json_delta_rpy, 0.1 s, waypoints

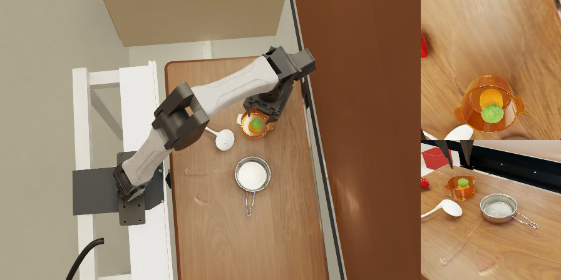R 352 144 103, -2 -1 -100, 86 -50 -1, 45. Camera 200 -189 1298, 2 23 -97, 100 -8 0

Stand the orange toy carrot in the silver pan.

{"arm": {"position": {"x": -0.5, "y": -0.2, "z": 6.2}, "rotation": {"roll": 0.9, "pitch": -1.9, "yaw": 0.2}, "grip": 0.62}}
